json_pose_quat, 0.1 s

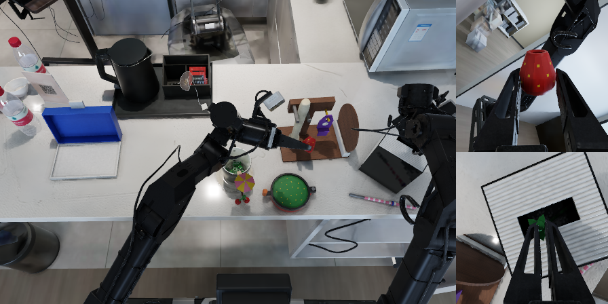R 449 -450 205, 41 -50 -76, -85 -50 -14, 7. L 354 -135 307, -33 -94 9, -48 25 84, 29. Camera 2 28 918, 48 1 -88, 1 -100 0
{"right": {"position": [0.449, -0.450, 0.205], "rotation": [0.113, 0.803, -0.486, 0.325], "gripper": 0.007}, "left": {"position": [0.354, -0.135, 0.307], "rotation": [0.734, 0.609, -0.291, 0.083], "gripper": 0.029}}

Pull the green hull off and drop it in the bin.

{"right": {"position": [0.448, -0.458, 0.206], "rotation": [0.132, 0.807, -0.480, 0.318], "gripper": 0.004}, "left": {"position": [0.354, -0.135, 0.308], "rotation": [0.733, 0.608, -0.292, 0.084], "gripper": 0.026}}
